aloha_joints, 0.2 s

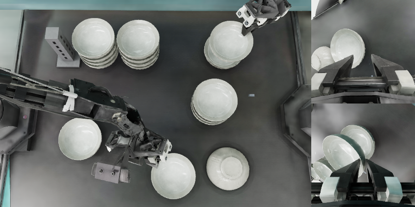R joints -60 1 30 27 63 -13, 231 -241 116, -21 34 -92, 46 -80 -40, 10. L joints -4 16 19 -41 42 129, -125 24 82, -47 -28 -84, 17 90 -40, 38. Camera -162 -4 799, 26 1 -96, 1 -100 -1
[-0.072, 0.275, 0.336, -0.708, 0.736, 2.247, 0.59, -1.045, 0.014, 0.530, 0.466, 1.100, -0.235, 0.15]

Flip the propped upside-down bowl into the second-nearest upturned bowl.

[-0.072, 0.275, 0.336, -0.708, 0.736, 2.247, 0.60, -1.078, 0.101, 0.524, 0.530, 1.088, -0.307, 0.00]
